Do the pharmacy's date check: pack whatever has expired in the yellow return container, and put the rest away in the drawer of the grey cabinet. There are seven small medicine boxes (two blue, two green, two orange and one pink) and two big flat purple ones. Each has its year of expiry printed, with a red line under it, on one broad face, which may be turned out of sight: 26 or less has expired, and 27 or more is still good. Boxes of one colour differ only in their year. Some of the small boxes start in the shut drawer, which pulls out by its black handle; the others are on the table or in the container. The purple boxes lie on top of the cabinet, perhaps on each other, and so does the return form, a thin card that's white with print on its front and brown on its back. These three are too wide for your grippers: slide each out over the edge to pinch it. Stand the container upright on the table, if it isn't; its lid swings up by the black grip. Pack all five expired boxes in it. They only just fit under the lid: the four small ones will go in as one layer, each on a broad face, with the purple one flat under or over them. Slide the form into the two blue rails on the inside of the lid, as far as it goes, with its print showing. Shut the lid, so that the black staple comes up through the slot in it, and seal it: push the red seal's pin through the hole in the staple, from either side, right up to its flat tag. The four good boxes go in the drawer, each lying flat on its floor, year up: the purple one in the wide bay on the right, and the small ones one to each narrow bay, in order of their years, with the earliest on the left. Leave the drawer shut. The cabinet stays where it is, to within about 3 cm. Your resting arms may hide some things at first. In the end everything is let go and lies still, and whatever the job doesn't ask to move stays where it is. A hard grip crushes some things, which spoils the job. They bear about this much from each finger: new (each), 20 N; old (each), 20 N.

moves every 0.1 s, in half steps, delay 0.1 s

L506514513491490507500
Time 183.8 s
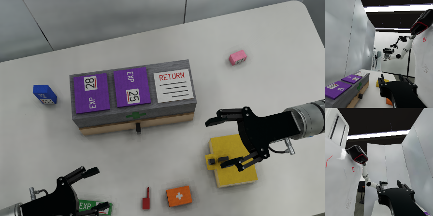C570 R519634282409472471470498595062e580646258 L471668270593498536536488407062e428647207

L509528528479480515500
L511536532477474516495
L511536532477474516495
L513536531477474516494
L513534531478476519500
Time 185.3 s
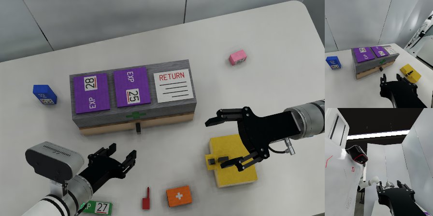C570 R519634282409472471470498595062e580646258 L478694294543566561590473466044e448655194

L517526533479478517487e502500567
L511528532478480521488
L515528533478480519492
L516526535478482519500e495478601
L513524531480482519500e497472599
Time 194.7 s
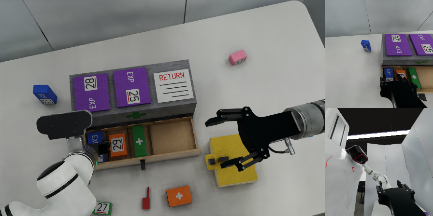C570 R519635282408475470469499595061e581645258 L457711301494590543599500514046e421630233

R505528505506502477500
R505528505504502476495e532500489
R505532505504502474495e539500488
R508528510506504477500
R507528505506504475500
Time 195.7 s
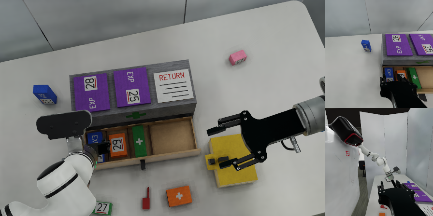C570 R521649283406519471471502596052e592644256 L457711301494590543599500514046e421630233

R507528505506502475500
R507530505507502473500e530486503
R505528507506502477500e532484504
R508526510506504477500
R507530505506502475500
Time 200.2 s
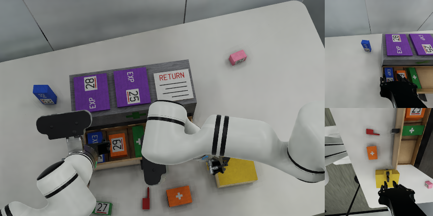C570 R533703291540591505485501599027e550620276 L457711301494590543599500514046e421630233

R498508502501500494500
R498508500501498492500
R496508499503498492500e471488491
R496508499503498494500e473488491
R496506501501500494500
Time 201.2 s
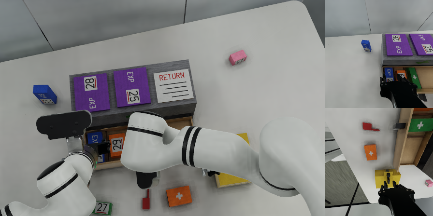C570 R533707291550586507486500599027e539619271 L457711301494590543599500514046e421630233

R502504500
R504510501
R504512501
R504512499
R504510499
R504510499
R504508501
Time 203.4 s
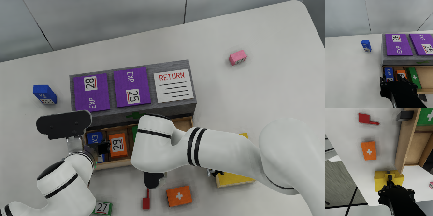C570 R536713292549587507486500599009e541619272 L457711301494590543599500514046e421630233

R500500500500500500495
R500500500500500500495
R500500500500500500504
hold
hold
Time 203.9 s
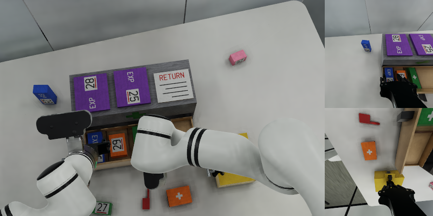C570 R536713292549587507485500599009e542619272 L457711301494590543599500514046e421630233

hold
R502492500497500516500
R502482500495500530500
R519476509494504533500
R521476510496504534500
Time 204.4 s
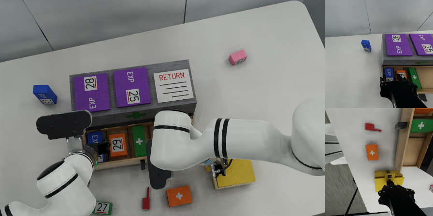C570 R535710291536593506484500599009e554617279 L457711301494590543599500514046e421630233

R523478510496504534500
R523480510496504534500
R523482510496504534500
R523482508494504535500
R525482508494504535500
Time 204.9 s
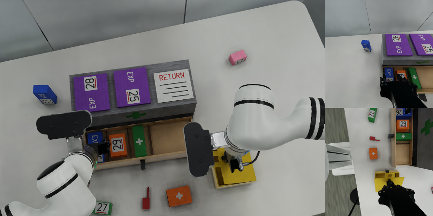C570 R537705291503600500484500599009e585614282 L457711301494590543599500514046e421630233

R527484507496504534500
R528486505496504534500
R528488505494504533500
R530490505494504533500
R528492505494504532500e560518435
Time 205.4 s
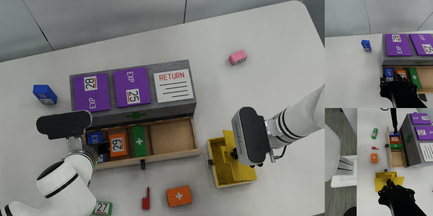C570 R541700292470595495484500599009e610614270 L457711301494590543599500514046e421630233

R520498501497504518500e532516459
R517500497495504517500
R513494498496500524500
R520496501494504521500
R514496498495502519500
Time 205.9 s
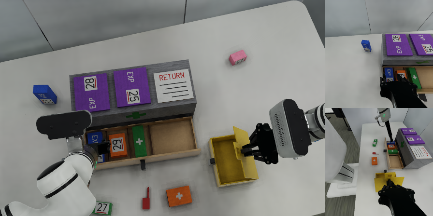C570 R546698293450586493485499599009e620617259 L457711301494590543599500514046e421630233

R513498498497502520500
R511500496495500519500
R509500495495500515500
R505498497495500515500
R505498497497500516500
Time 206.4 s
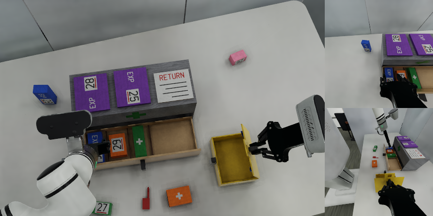C570 R549697294437577491485500599009e621621254 L457711301494590543599500514046e421630233

R505500495498502514500
R505498495496500511500
R505500495496500511500
R503498496498500512500
R503498496498500512500
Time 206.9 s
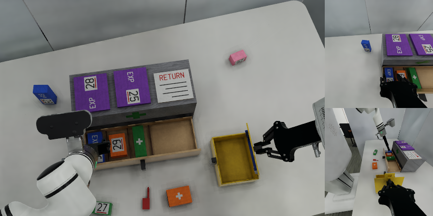C570 R551697294429569490486500599009e620624253 L457711301494590543599500514046e421630233

R505500497496500511500
R503500496496498513500
R501498496498498514500
R501498496498498512500
R503498496498498512500
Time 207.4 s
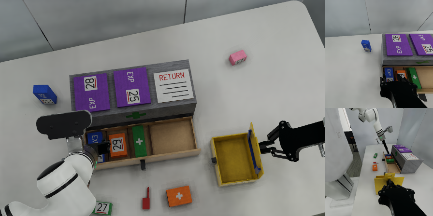C570 R553697295421560489486500599009e617626255 L457711301494590543599500514046e421630233

R498498498499498508500
R494500497
R495500495
R499498496
R499498496
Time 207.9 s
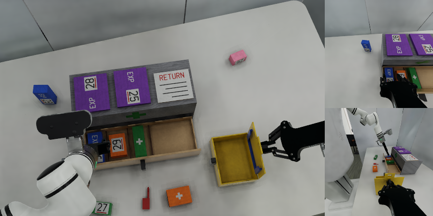C570 R554697294419558488485500599009e615627257 L457711301494590543599500514046e421630233

hold
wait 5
R500502500500500500514
R500502500500500500511
R500500502500502500507
hold
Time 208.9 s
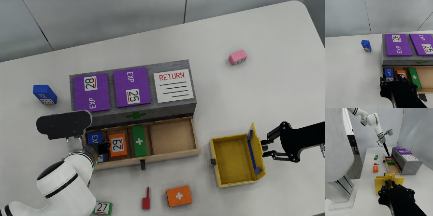C570 R553696294419557488485500599020e615627256 L457711301494590543599500514046e421630233

hold
hold
R502502500503500484500
R504502501504500468500
R510502504507500463500
R513506504509500461500
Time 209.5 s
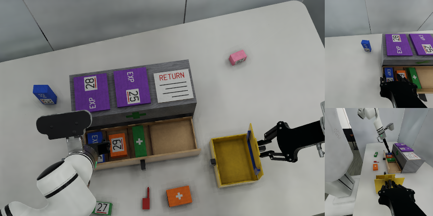C570 R553697294430571489486501599020e619623255 L457711301494590543599500514046e421630233

R511504504509500461500
R511502504507498461500
R507498507509498461500
R505498509511498461500
R505498507507496473500
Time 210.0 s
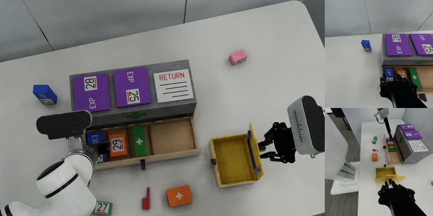C570 R554698294457590493487502599020e622614258 L457711301494590543599500514046e421630233

R501496508505496485500
R502498502501498492494
R500498500503498496494
R502500498500500498490
R500500498500500500492e501508496
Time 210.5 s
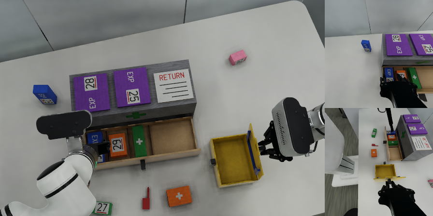C570 R555698295467594495485500599013e620611263 L457711301494590543599500514046e421630233

R500500500500500500494e501508496
R499500496500500500495
R498500498500500500495
R500500500500500500495
R510500502497500516504
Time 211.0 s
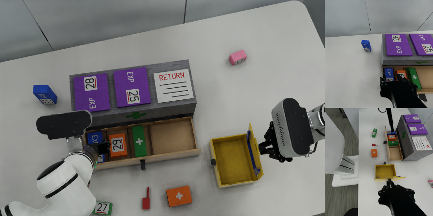C570 R555698294467594495485500599009e620612262 L457711301494590543599500514046e421630233

R518502503495500530500
R524508500493504531500
R516506499494504533500
R515506496492504535500
R515508495492502535500
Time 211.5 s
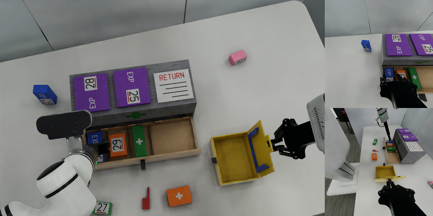C570 R560698296444583492485499599009e623617255 L457711301494590543599500514046e421630233

R509508495492500535500
R509508495492500535500
R499504496494498521514
R489500494497500508513
R490496498500498502509
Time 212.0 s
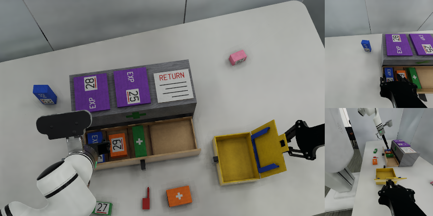C570 R563700296426566489486500599016e617624257 L457711301494590543599500514046e421630233

hold
hold
R496500497
hold
R508492499
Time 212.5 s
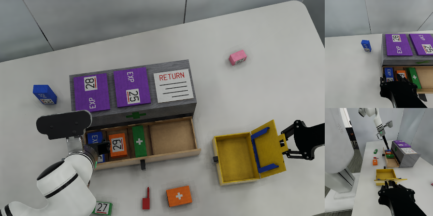C570 R563700296425566489485500599021e617624258 L457711301494590543599500514046e421630233

R518484501
R523478506
R517482507
R511480504
R510474504
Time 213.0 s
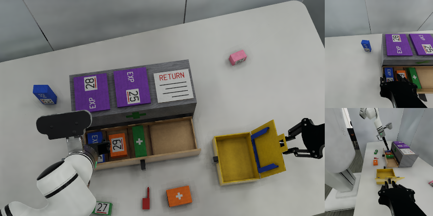C570 R566696296425566488485500599021e618622258 L457711301494590543599500514046e421630233

R512470502
R512472502
R512472502
R512472502
R510480500
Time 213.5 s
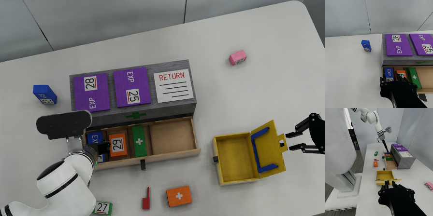C570 R568689297425565488485500599021e620619257 L457711301494590543599500514046e421630233

R508492499
R504498501
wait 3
L500512500502498500500
L500520500
L503524496
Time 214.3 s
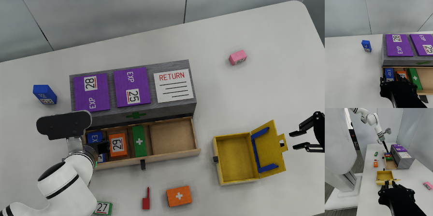C570 R569688297425566488485500599021e621618257 L456712301493590543599500515046e421631233

L502516500
L502514498
L500514498
L500514498
L500514500
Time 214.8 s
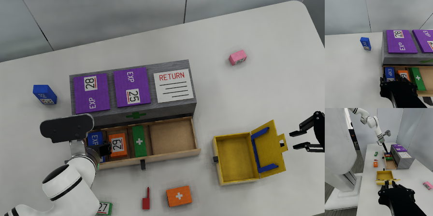C570 R569687297425566489485500599021e621618257 L457716301493590543599500515046e422633232

L502514498
L502510498
L500506498500500500494
L500502498500500500494
L500502498500500500488
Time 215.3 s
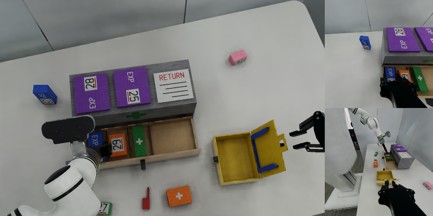C570 R569687297425566489485500599021e621618257 L457718301493590544599500515043e423634231

L500502498500500500489
L502502498500500500492
L502500498500500500495
hold
hold
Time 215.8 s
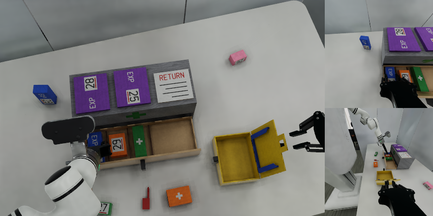C570 R569687297425566489485500599021e621618257 L457718301493590544599500516035e423634232

L500500500500500500506
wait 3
L500476500
L500450500
L509442508502504502500
L519446507502506502500
L541454507504514503500
L551460509505520505500
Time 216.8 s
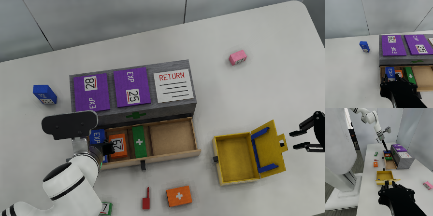C570 R569687297425566489485500599021e621618257 L461706301494590544599501510035e423630235

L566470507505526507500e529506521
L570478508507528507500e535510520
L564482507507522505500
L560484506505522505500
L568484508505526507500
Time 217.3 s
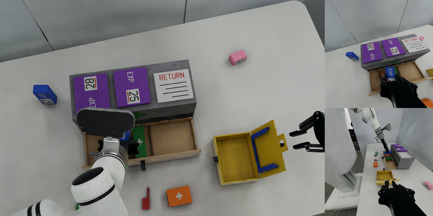C570 R569687297425566489485500599021e621618257 L476701302499588548599507491035e429630240

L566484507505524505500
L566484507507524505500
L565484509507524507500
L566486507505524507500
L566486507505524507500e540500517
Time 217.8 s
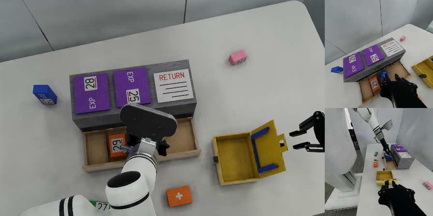C570 R569687297425566489485500599021e621618257 L493698303505585552594513469032e437629246

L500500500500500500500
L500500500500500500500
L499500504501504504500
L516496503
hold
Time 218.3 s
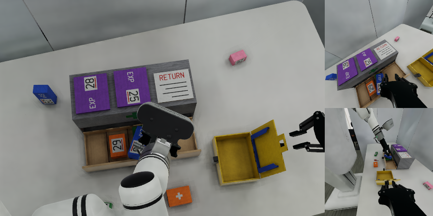C570 R569687297425566489485500599021e621618257 L498697303507585552592515463032e441629248

hold
L484504501489494496514
L469508501477490492505
L461508505475486492506
L465510502475488490500
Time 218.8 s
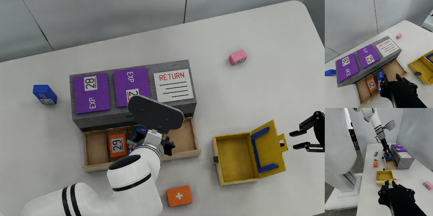C570 R569687297425566489485500599021e621618257 L494699302508590542594508466040e439628248

L469508501477488490514
L471506501481488493512
L478504500485492493507
L489500504492496497500
L489500504492496497500
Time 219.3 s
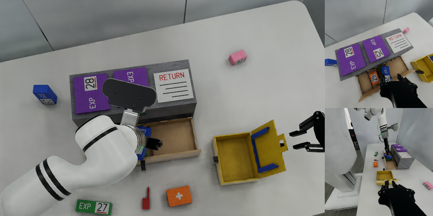C570 R569687297425566489485500599021e621618257 L488701302512596527596496473053e435625249

L491500503490496496500
L487500504492494497500
L489500502492496497500
L487502502492496497500
L487502502492496497500
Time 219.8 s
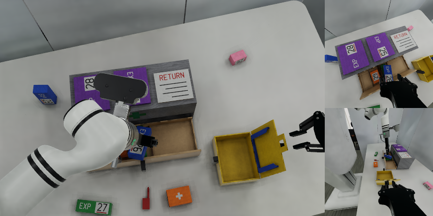C570 R569687297425566489485500599021e621618257 L485702301514597519597490477053e435624249

L493500503
L497498506
L499496504
L499496504
L500496502
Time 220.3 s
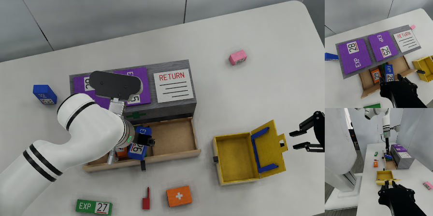C570 R569687297425566489485500599021e621618257 L484703302515597517597489478053e435623250

hold
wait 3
L501512504
L503522505
L504524503
L504516501
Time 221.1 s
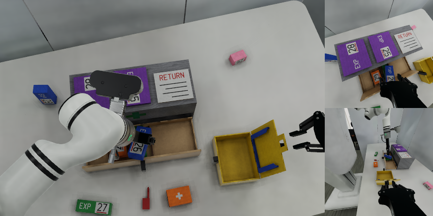C570 R569687297425566489485500599021e621618257 L484705303515597517597489478053e436624250

L500514500
L500514500
L500516500
L502516500
L502516500
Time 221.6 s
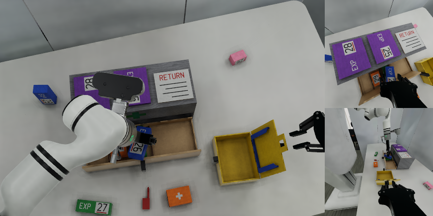C570 R569687297425566489485500599021e621618257 L485708303515597517597489478053e437625249

L502512498
L500506498500500500494
L498504498500500500494
L498502500500500502488
L500502500500500502488
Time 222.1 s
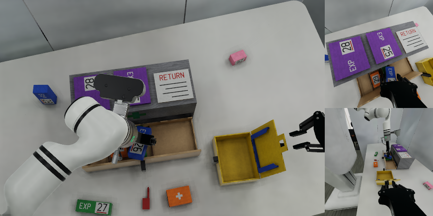C570 R569687297425566489485500599021e621618257 L485709303515597517597489478046e438626249

L500502498500500500488
L498502498500500500491
L498502500500500500495
L498502500500500500495
L500500500500500500495
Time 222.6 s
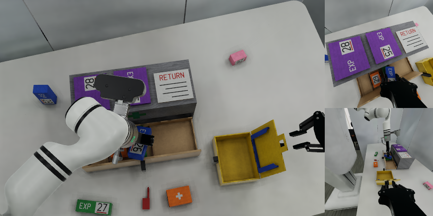C570 R569687297425566489485500599021e621617257 L485709303515597517597489478036e438625249

L500500500500500500505
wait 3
L498476500
L498452498
L508446503502502500500
L514454502504506501500
L524466500508512501500
L530474501510516502500
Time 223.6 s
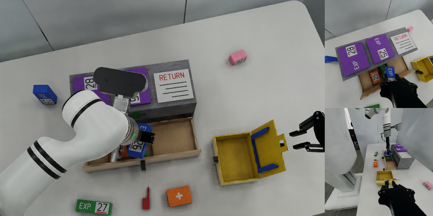C570 R569687297425566489485500599021e621617257 L486700303514597518596491475035e437622251

L540486501513524504500
L549496500517530505500
L557502498518532503500
L555502497520532503500
L557502498520532503500
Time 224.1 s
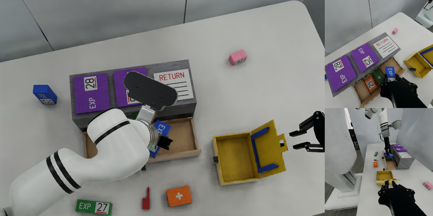C570 R569687297425566489485500599021e621617257 L497698303516595528588499453035e439623251

L558502496517532505500
L555500497517532505500
L559498498520532503500e523514498
L557500498520532503500e521514498
L560502494518532503500
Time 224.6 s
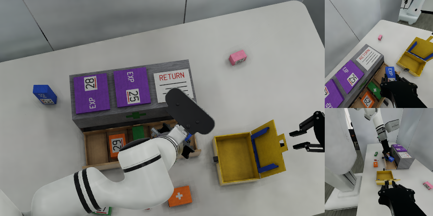C570 R569687297425566489485500599021e621617257 L512699302522589539568515429035e444625252

L558500496517530505500
L560498496517532505500
L560500496518532503500
L555502497520530503500
L555504497519532505500
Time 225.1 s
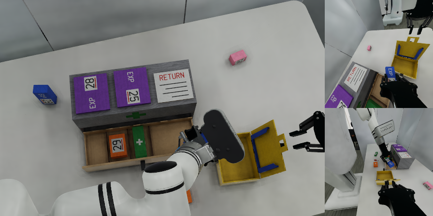C570 R569687297425566489485500599021e621617257 L524700301529584546548529417035e449627252

L558504496517532505500
L553508497516528503500
L547510496514526502500e519492507
L537510498512520502500e517488509
L528508501510516502500
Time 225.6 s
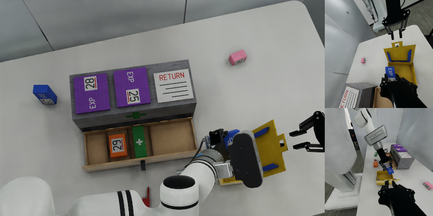C570 R569687297425566489485500599021e621617257 L537703300538579549524543413035e454627253

L522508500508512501500
L521506498506510501500
L519506497504508501500
L514504498504506501500
L514504500504506501500e511488508
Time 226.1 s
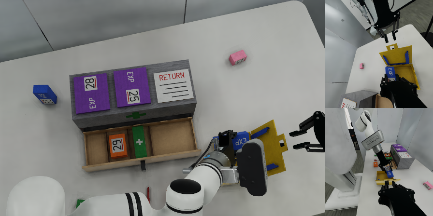C570 R569687297425566489485500599021e621617257 L541705300541577550515548413035e457627253

L514504498504508501500e510486510
L512502500504508501500
L508502501
L506500501
L506498499
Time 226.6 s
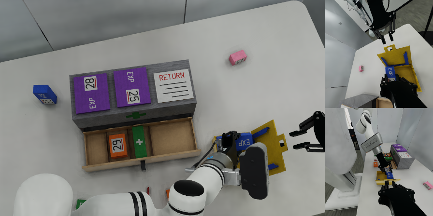C570 R569687297425566489485500599021e621617257 L543707300543576549511550414035e458625254

L504498501
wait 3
L502510500
L502520500
L500528498
L500530498
